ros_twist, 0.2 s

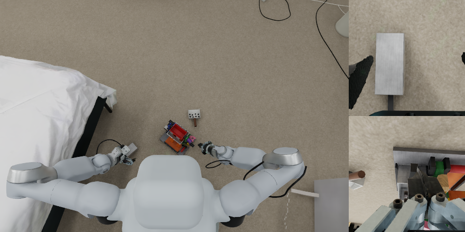R 351 -177 77, 39 45 -81, -79 61 -4, 0. L 276 270 132, 35 -34 -87, -71 -70 -1, 100. Camera 43 -14 1495, 34 0 -94, 1 -100 0

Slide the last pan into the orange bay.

right_twist: {linear: {x: 0.000, y: 0.000, z: 0.000}, angular: {x: 0.00, y: 0.00, z: 0.00}}
right_gripper: {position: 0.000}
left_twist: {linear: {x: -0.009, y: 0.072, z: -0.011}, angular: {x: 0.06, y: 0.08, z: 0.01}}
left_gripper: {position: 0.101}
